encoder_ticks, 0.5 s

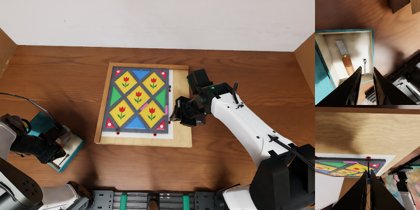R joints 20 94 69 -54 -29 111, 291 -68 128, 1 51 -86, -100 0 -1, 6. L joints 43 89 51 -64 11 80, 165 364 63, -2 -26 -97, -57 -79 22, 23. Camera 48 -1 751, 43 -1 -90, 1 -100 2
2279,3122,2834,1439,1723,3316,6,2535,3059,2626,1323,2173,2958,23

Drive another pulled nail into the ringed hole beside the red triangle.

2280,3134,2830,1445,1723,3317,0,2535,3059,2626,1323,2173,2958,23
